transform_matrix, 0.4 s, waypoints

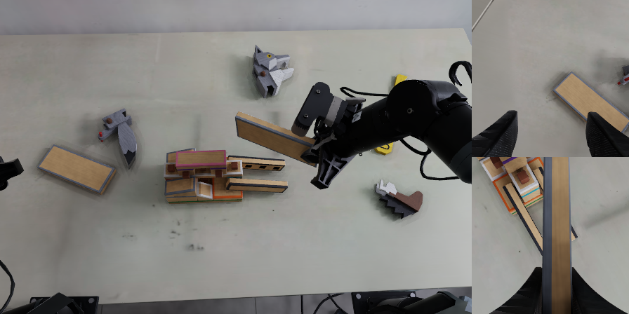R 267 -148 197, 19 36 -91, 88 -48 0, 16. L 224 384 224, 64 25 -73, 34 -94 -2, 55. Camera 4 0 717, 44 -3 -90, -2 -100 2
right matrix: 0.434 0.880 0.193 0.267 0.803 -0.475 0.360 -0.148 0.408 -0.001 -0.913 0.197; gripper: 0.016
left matrix: 0.692 0.341 0.637 0.224 0.238 -0.940 0.245 0.384 0.682 -0.019 -0.731 0.224; gripper: 0.055

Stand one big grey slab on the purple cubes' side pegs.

right matrix: 0.099 0.994 0.047 0.226 0.877 -0.110 0.468 -0.063 0.471 -0.005 -0.882 0.185; gripper: 0.000
left matrix: 0.691 0.340 0.637 0.224 0.237 -0.940 0.245 0.384 0.683 -0.019 -0.731 0.225; gripper: 0.057
